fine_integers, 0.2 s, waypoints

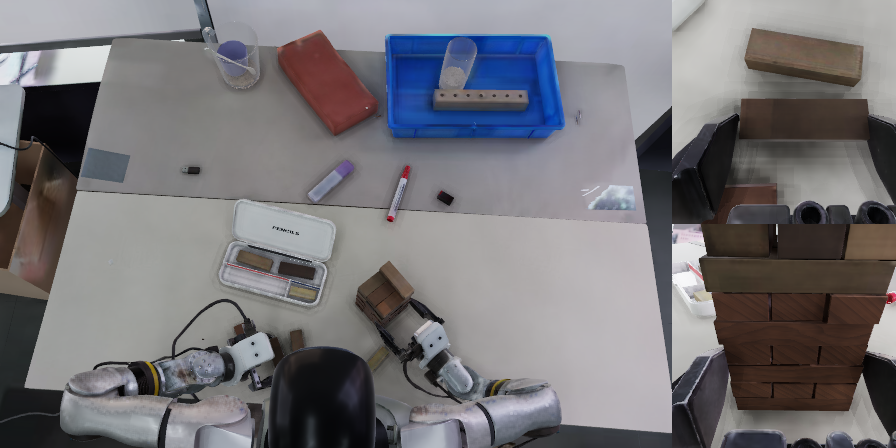R 227 -115 35, 75 64 -15, 65 -76 -1, 70. L 148 104 15, 27 -66 -70, -92 -39 1, 69. Camera -16 -16 1086, 37 1 -93, 1 -100 0
22724,-11503,3535,-19639,-7078,-16765,6992,14781,10379,1465,21345,-14085,8800,6896

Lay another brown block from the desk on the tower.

22739,-11488,3589,-19608,-7049,-16794,5732,17733,6264,8224,20570,-13321,10004,5734
